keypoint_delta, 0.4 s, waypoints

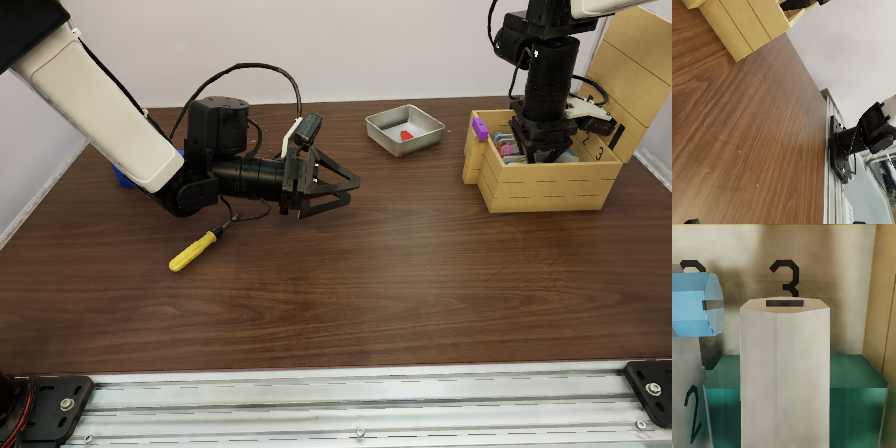R 308 391 584, 11 99 0, 1 0 -100, 35. L 1 359 478, 98 21 3, 19 -82 -54, 63. Camera 454, -2 66 75, 100 3 0

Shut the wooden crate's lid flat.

R495456500498499498497500507 L500500499500503505502496499
